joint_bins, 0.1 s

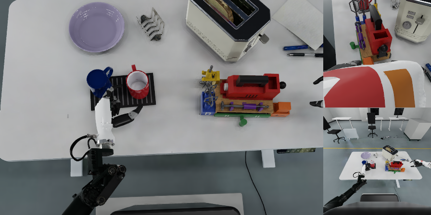R joints 35 -62 32 65 -56 17 4, 445 -417 165, 25 76 -59, 95 -31 0, 55, tips -52 96 198, -57 168 213, -55 106 159, -75 108 152, -96 111 146. L joints -13 2 -46 -64 84 43 -2, 468 125 104, 64 -77 9, 77 63 -5, 83, tips 32 86 187, 34 197 195, 42 129 142, 58 138 132, 77 146 123. Camera 166 35 1075, 26 -1 -97, -3 -100 0

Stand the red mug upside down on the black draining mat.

128 128 128 128 128 128 128 157 128 128 128 128 128 128 128 128 128 128 128 128 128 128 128 130 122 117 132 139 121 126 220 128 128 128 128 128 128 128 128 128 128 128 128 128 128 128
